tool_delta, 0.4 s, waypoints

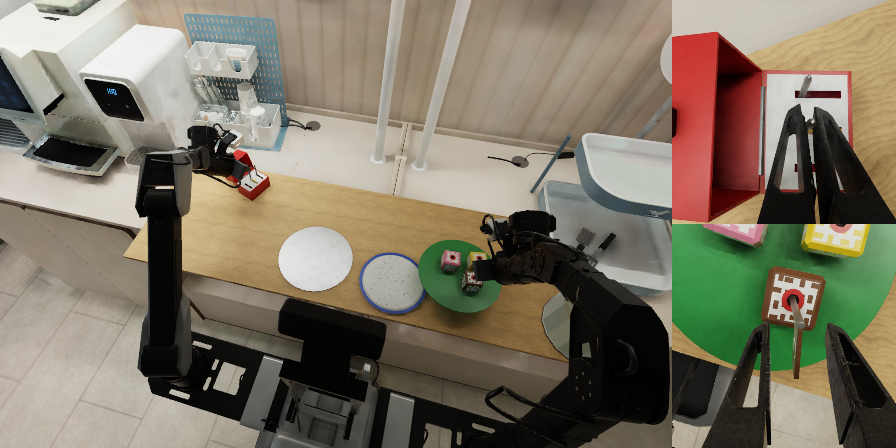R 335 707 370, -4 91 42, 100 0 9, 26. L -271 773 758, 42 71 57, 80 0 -60, 3. Camera 904, 0 82 58, 100 0 0

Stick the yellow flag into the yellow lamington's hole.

R526494463509503521501 L539505451499520501497
